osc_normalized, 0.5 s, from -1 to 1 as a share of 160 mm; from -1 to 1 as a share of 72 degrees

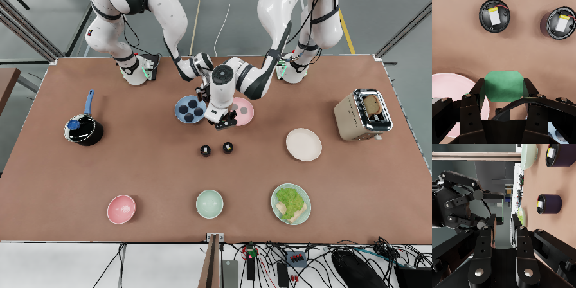R 383 30 158, 97 23 -1, -1 -1 -100, 27. L 441 42 169, 0 0 -100, 23 -97 0, 49. Camera 822 24 940, -33 -1 -94, 0 100 -1

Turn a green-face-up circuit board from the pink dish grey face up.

[0.000, -0.003, 0.003, 0.000, 0.000, 0.000, 0.40, 0.006, -0.006, -0.004, 0.001, -0.002, 0.000, 0.13]
